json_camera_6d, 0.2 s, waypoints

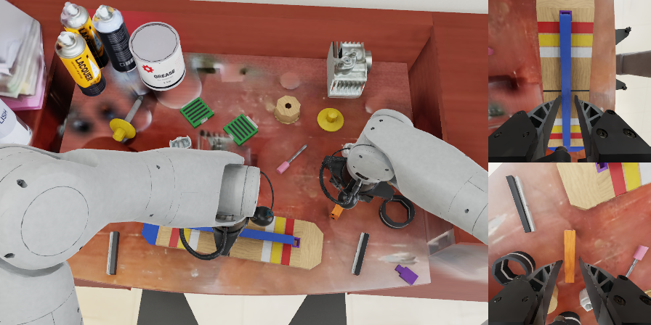R 223 67 969, -1 37 93, -86 -48 19, 35. L -27 135 920, 0 37 93, -15 92 -37, 28. Camera 972, 0 -38 -93
{"right": {"position": [0.223, 0.067, 0.969], "rotation": [-0.516, 0.794, -0.322, -0.857, -0.481, 0.187], "gripper": 0.035}, "left": {"position": [-0.027, 0.135, 0.920], "rotation": [0.988, 0.142, -0.055, -0.152, 0.916, -0.371], "gripper": 0.028}}

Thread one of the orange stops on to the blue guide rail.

{"right": {"position": [0.223, 0.074, 0.983], "rotation": [-0.525, 0.788, -0.321, -0.851, -0.488, 0.194], "gripper": 0.034}, "left": {"position": [-0.027, 0.135, 0.920], "rotation": [0.988, 0.145, -0.057, -0.156, 0.916, -0.370], "gripper": 0.029}}
